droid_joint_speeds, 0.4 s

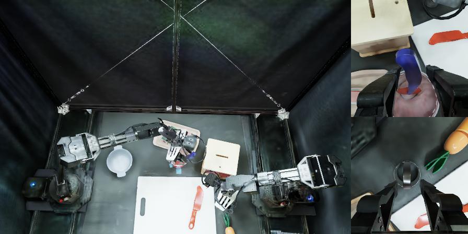R joints 2 -11 45 8 63 36, -42 -254 69, -12 -15 -98, -79 61 0, 37. L joints 25 22 -7 -39 52 61, 130 -70 148, -28 -59 -76, -93 36 7, 36. Camera -209 7 1225, 44 -1 -90, 2 -100 2

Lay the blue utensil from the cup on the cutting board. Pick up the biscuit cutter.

[0.01, 0.00, 0.00, 0.00, 0.00, 0.00, 0.86, 0.00, 0.00, 0.00, 0.00, -0.01, 0.01, 0.86]
